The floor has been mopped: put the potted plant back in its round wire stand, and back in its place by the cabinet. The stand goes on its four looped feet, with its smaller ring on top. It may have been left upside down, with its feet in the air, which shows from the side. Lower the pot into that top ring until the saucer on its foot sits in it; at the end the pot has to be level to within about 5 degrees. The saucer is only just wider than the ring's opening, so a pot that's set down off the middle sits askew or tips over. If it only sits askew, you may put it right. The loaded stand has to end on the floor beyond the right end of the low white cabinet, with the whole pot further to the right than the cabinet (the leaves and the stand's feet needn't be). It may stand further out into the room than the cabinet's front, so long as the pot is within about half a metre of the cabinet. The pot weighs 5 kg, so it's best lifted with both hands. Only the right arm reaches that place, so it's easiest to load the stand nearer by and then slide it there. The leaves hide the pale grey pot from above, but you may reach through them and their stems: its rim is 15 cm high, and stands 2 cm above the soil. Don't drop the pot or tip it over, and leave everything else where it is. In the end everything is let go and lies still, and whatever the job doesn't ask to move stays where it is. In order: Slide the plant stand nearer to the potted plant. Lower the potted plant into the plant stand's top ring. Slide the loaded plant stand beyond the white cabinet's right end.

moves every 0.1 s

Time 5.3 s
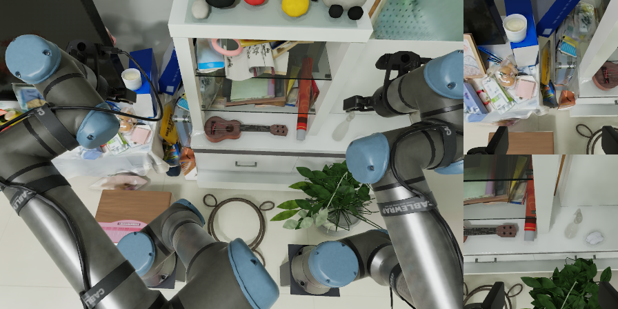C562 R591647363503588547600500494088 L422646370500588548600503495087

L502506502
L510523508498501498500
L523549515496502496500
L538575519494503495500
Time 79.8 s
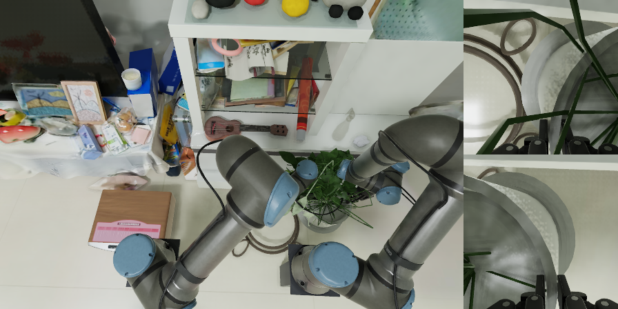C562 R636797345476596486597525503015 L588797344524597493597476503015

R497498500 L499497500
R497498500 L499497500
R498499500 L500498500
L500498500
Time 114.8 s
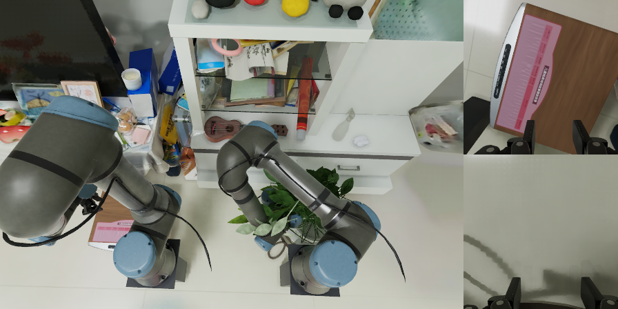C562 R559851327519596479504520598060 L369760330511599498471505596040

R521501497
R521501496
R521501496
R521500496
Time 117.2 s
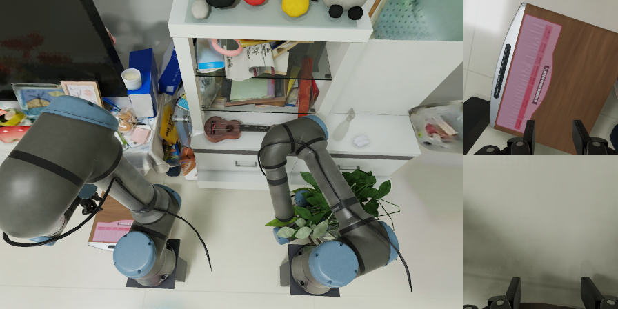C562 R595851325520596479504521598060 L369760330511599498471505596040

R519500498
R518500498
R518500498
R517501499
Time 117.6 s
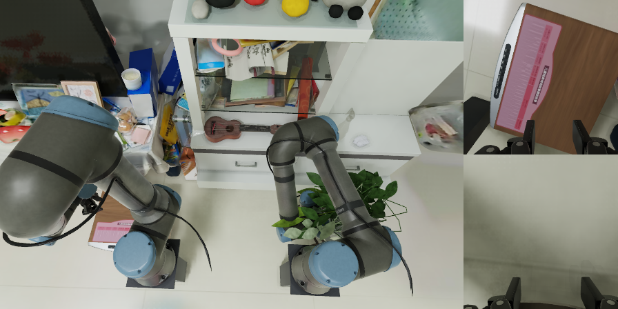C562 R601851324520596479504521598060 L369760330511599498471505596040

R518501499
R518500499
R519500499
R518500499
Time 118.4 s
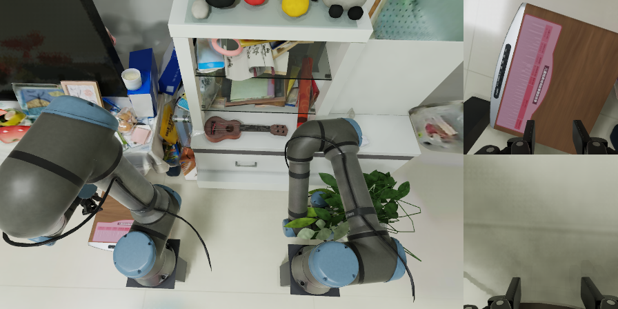C562 R613851324520596479504521598060 L369760330511599498471505596040

R518500500
R518500499
R518500499
R518500499
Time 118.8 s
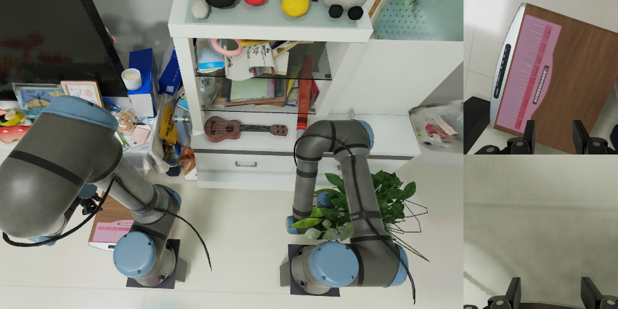C562 R619851323520596479504521598060 L369760330511599498471505596040

R519500500
R518500500
R518500500
R518500499
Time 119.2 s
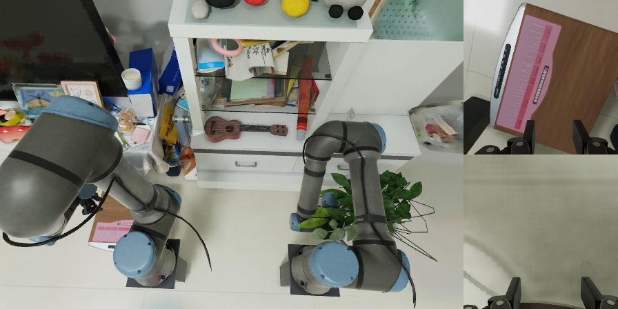C562 R625851323520596479504521598060 L369760330511599498471505596040

R518500499
R518500499
R518500500
R519500500
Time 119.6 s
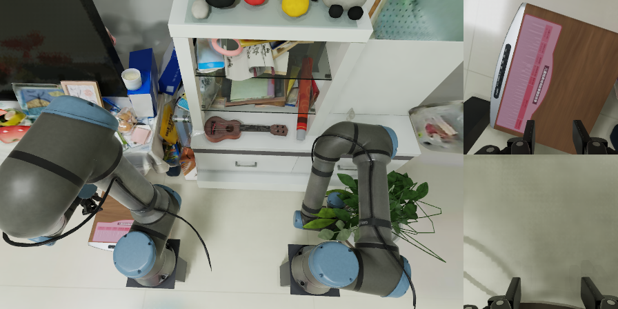C562 R631851323520596479504521598060 L369760330511599498471505596040

R519500500
R518500500
R518500500
R518500500
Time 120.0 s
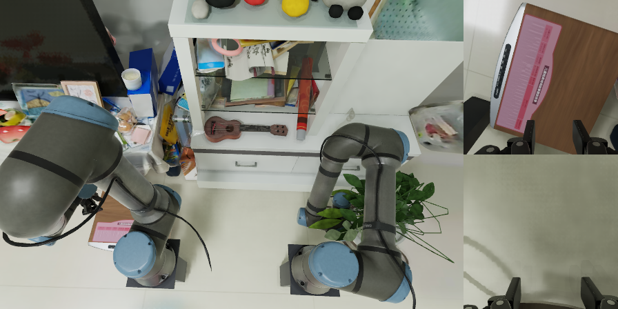C562 R636851322520596479504521598060 L369760330511599498471505596040

R519500500
R518500500
R519500500
R518500499
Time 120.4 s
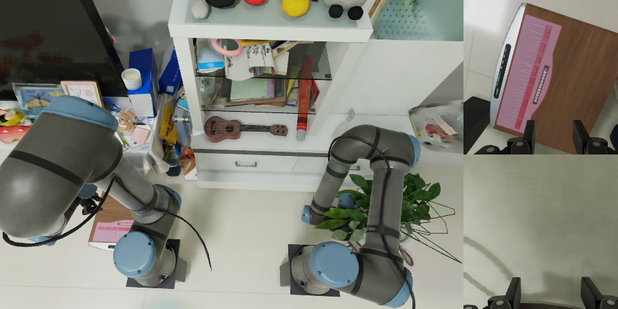C562 R642851322520596479504521598060 L369760330511599498471505596040

R519500499
R518499500
R519499500
R519499500
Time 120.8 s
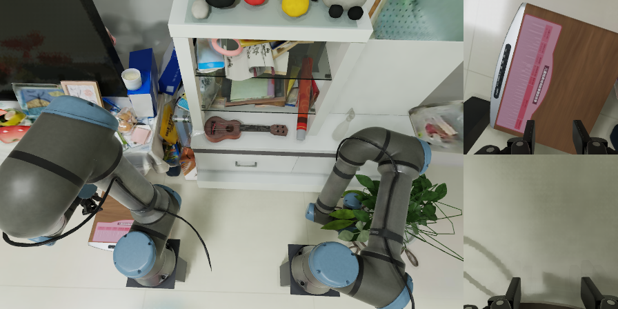C562 R648851322520596479504521598060 L369760330511599498471505596040

R519500500
R518500500
R518500500
R519499500
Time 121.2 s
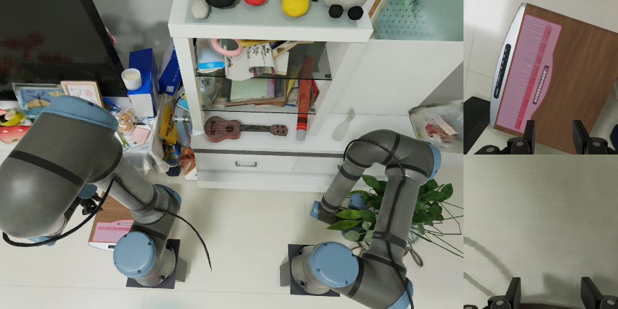C562 R654851321520596479504521598060 L369760330511599498471505596040

R519499500
R519499500
R519500500
R519500500
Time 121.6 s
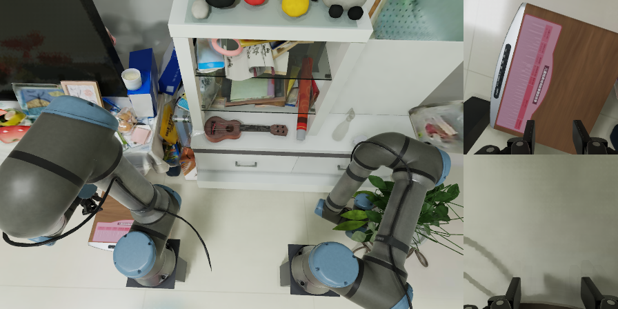C562 R660851321520596479504521598060 L369760330511599498471505596040

R519500500
R519499500
R519499500
R519499500
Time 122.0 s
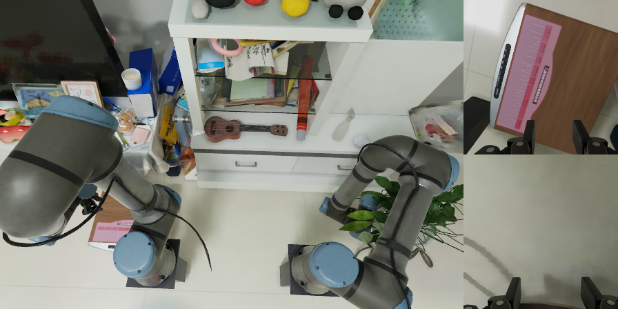C562 R666851321520596479504521598060 L369760330511599498471505596040

R519499501
R519499501
R519499501
R519499500
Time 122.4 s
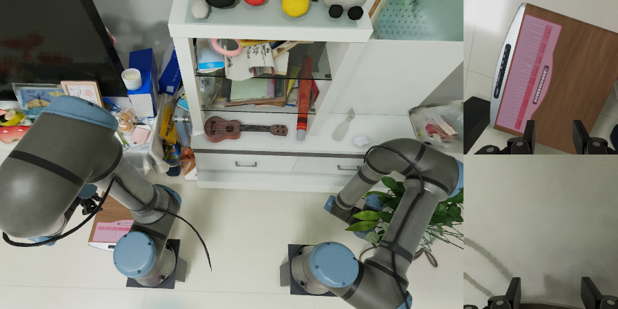C562 R672851321520596479504521598060 L369760330511599498471505596040

R519499500
R520499500
R519499500
R520499500
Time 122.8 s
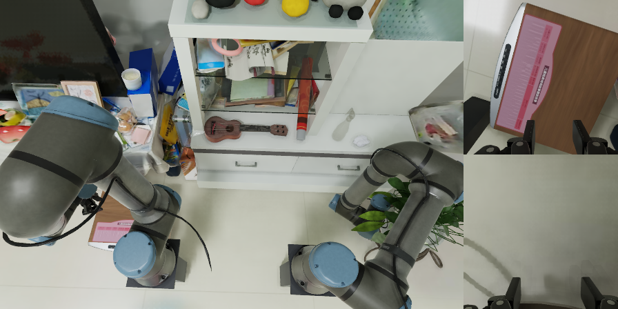C562 R678851320520596479504521598060 L369760330511599498471505596040

R519499500
R520499500
R519499500
R519499500
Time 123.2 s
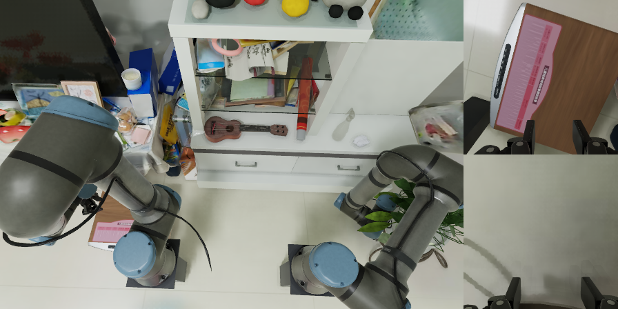C562 R684851320520596479504521598060 L369760330511599498471505596040

R519499500
R520499500
R520499500
R520499501
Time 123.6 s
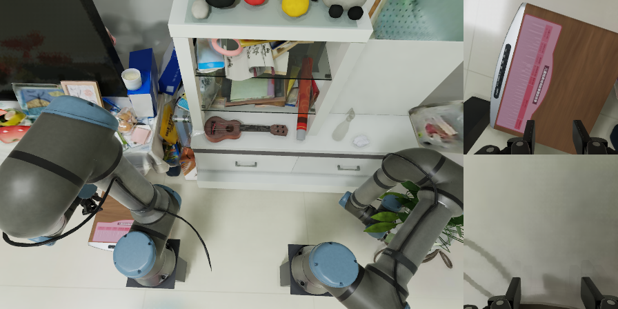C562 R690851320519596479504521598060 L369760330511599498471505596040

R519499501
R520498501
R520498500
R520498500
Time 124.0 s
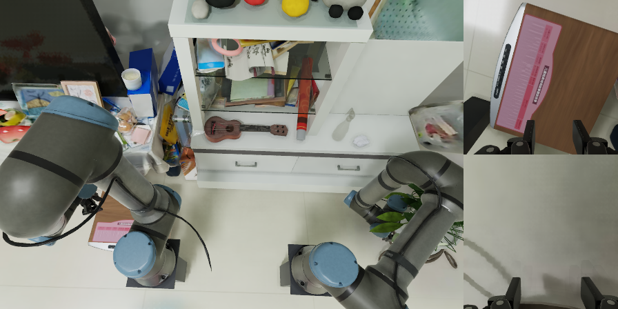C562 R696851320519596479504521598060 L369760330511599498471505596040

R520499500
R519499500
R519499500
R519499499
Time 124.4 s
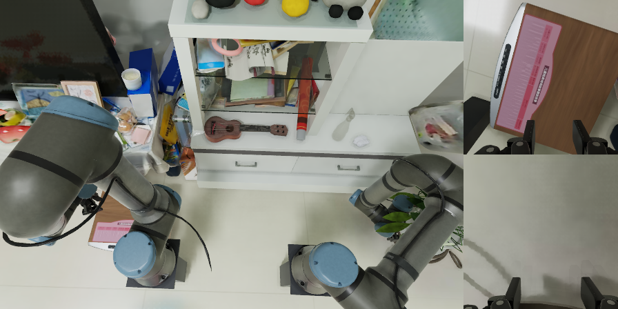C562 R702851320520596479504521598060 L369760330511599498471505596040

R519499499
R519500499
R512500499
R511500499
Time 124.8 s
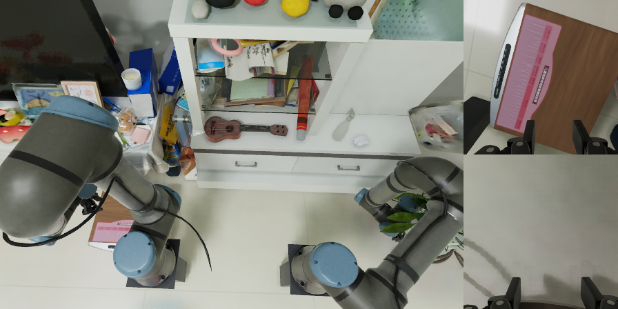C562 R707851319520596479504521598060 L369760330511599498471505596040

R510501498
R513501498
R513500499
R511500499
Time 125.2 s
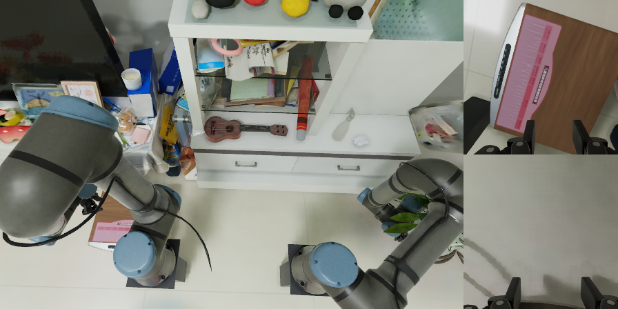C562 R710851319520596479504521598060 L369760330511599498471505596040

R510501499
R510501499
R508501498
R508500498
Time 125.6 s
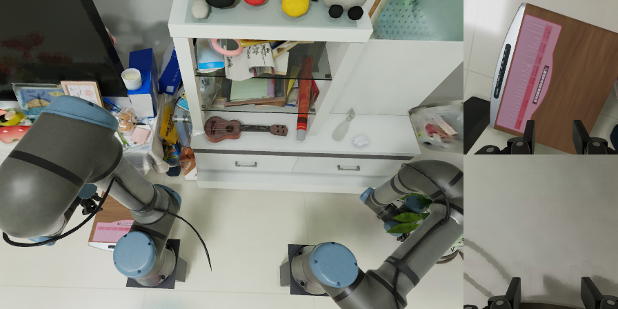C562 R713851319520596479504521598060 L369760330511599498471505596040

R507500499
R506501499
R506501499
R506501499
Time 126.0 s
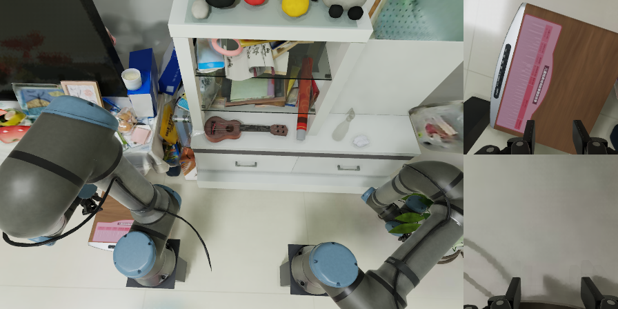C562 R715851319520596479504521598060 L369760330511599498471505596040

R506501499
R505501499
R504501499
R504500499
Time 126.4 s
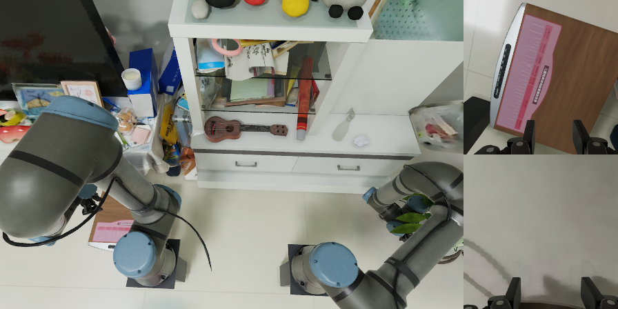C562 R716851319520596479504521598060 L369760330511599498471505596040

R504500499
R505500499
R505501499
R505501499
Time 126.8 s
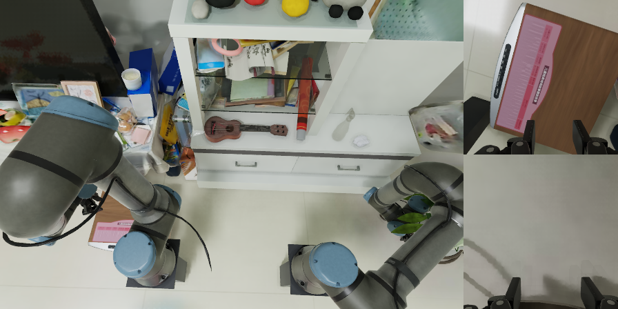C562 R717851319520596479504521598060 L369760330511599498471505596040

R504501499
R504500499
R504500499
R504501499
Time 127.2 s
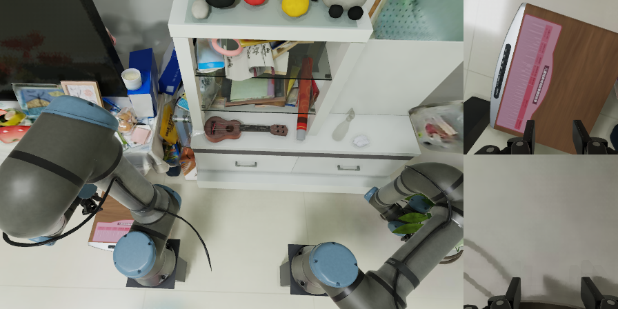C562 R718851319520596479504521598060 L369760330511599498471505596040

R503501499
R503501499
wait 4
R497496499
R494491499
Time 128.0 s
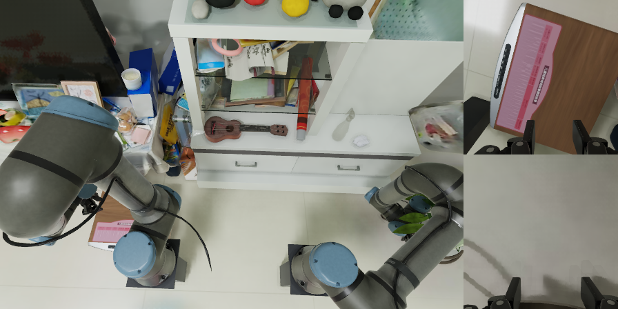C562 R718850319520596479504521598060 L369760330511599498471505596040

R491486500
R491486501
R491486501
R491486501
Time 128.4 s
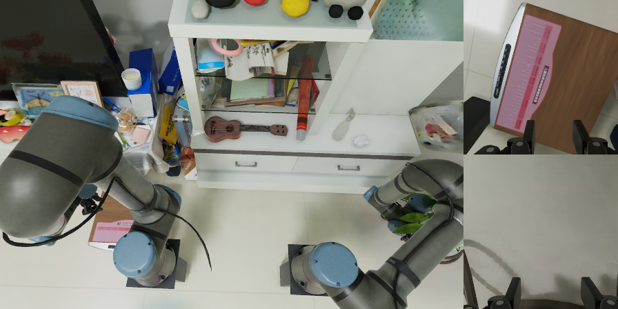C562 R715845319520596479504521598060 L369760330511599498471505596040

R491486501
R493486501
R496485500
R498483501
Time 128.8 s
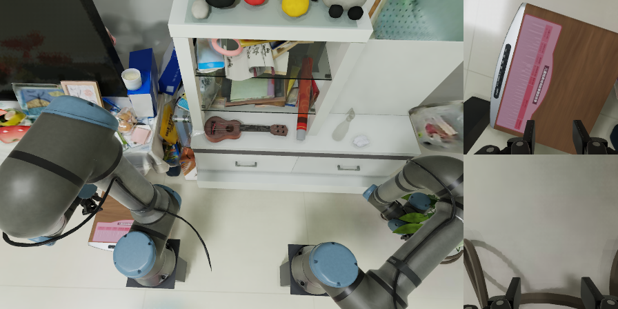C562 R712840319520596479504521598060 L369760330511599498471505596040

R498483500
R498483500
R498483500
R498483500
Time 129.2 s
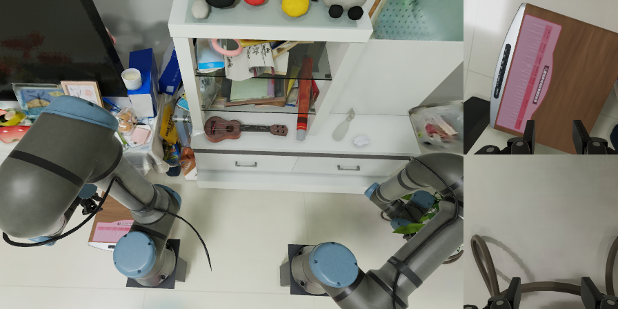C562 R712834319520596479504521598060 L369760330511599498471505596040

R498484500
R498484500
R499484500
R499483500
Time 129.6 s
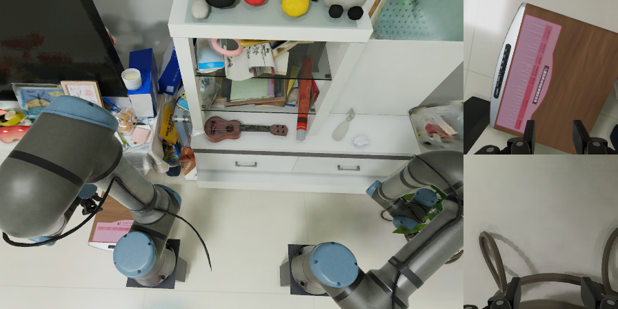C562 R711828319520596479504521598060 L369760330511599498471505596040

R499483500
R499483500
R499483501
R499483500
